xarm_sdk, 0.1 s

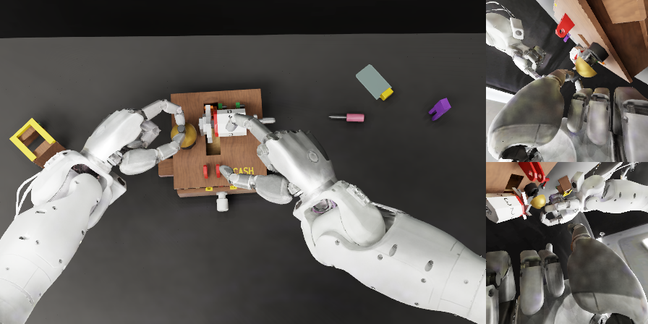R 477 -12 186, 34 80 -49, -94 26 -23, 53, tips -55 -61 198, -51 -124 197, -23 -75 100, -5 -78 94, 15 -85 83. L 539 67 123, 4 -93 -38, 100 1 8, 11, tips -38 87 191, -38 106 191, -17 77 102, 2 78 96, 21 80 84. Camera 260 -6 1026, 23 -3 -97, -11 -99 0
right.set_servo_cartesian([477.0, -11.9, 185.9, -154.5, 57.2, -83.4])
right.set_gripper_position(479)
right.move_thumb(-54.9, -60.7, 198.3)
right.move_index(-51.1, -123.9, 197.5)
right.move_middle(-23.3, -75.0, 99.7)
right.move_ring(-4.6, -78.2, 94.3)
right.move_little(15.0, -85.1, 83.4)
left.set_servo_cartesian([539.2, 66.6, 122.8, 167.9, 67.3, 79.2])
left.set_gripper_position(95)
left.move_thumb(-37.9, 87.2, 191.2)
left.move_index(-37.7, 105.6, 191.1)
left.move_middle(-17.0, 76.6, 102.1)
left.move_ring(1.9, 78.5, 95.6)
left.move_little(21.4, 80.2, 84.4)

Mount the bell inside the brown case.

right.set_servo_cartesian([476.9, -12.0, 185.8, -154.7, 57.2, -83.6])
right.set_gripper_position(497)
right.move_thumb(-54.9, -61.0, 198.2)
right.move_index(-50.8, -123.3, 197.4)
left.set_servo_cartesian([537.5, 65.7, 120.9, 168.4, 67.3, 79.6])
left.set_gripper_position(0)
left.move_thumb(-37.8, 87.1, 191.3)
left.move_middle(-16.9, 76.5, 102.2)
left.move_little(21.4, 80.2, 84.3)
